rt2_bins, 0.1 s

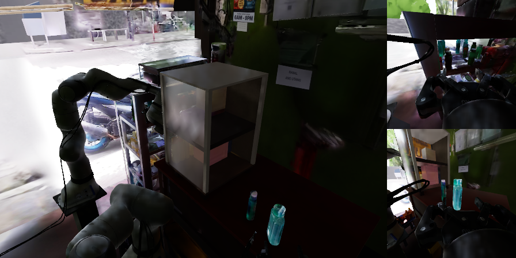R 162 -772 74, 82 57 0, 57 -82 0, 87. L 473 173 90, 37 90 -25, 93 -38 1, 88. Camera -330 -889 677, 64 61 -46, 69 -72 0

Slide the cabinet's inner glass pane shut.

1 128 128 128 128 128 128 1 128 128 128 128 128 128 1
